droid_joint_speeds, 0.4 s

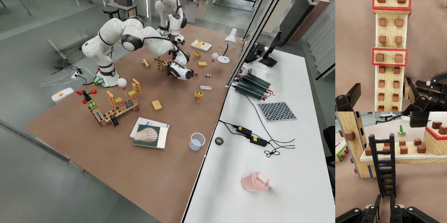R joints 2 52 24 -95 31 107 -137, 419 -145 25, -68 52 -51, 62 79 -2, 19. L joints -75 37 21 -89 -16 121 -100, 378 -51 132, -2 0 -100, 80 -60 -2, 83. Camera 865 -1173 860, -23 55 -80, 89 46 6

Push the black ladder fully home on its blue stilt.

[0.02, -0.02, -0.02, -0.01, 0.01, 0.00, 0.00, 0.79, 0.00, 0.01, 0.00, 0.02, 0.00, -0.02, -0.01, 0.07]
